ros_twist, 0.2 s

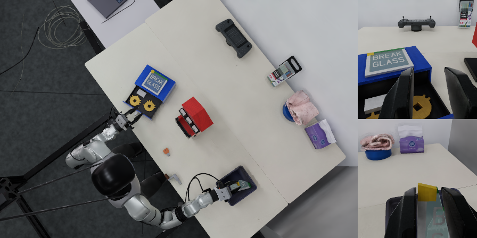R 380 -324 172, 96 -23 -14, -23 -97 -2, 21. L 226 202 142, 100 1 -2, 1 -100 0, 27. Camera 229 -99 1504, 9 12 -99, 80 -60 0

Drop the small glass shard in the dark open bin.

right_twist: {linear: {x: -0.001, y: -0.001, z: -0.030}, angular: {x: 0.00, y: 0.00, z: 0.00}}
right_gripper: {position: 0.008}
left_twist: {linear: {x: 0.000, y: 0.000, z: 0.000}, angular: {x: 0.00, y: 0.00, z: 0.00}}
left_gripper: {position: 0.028}
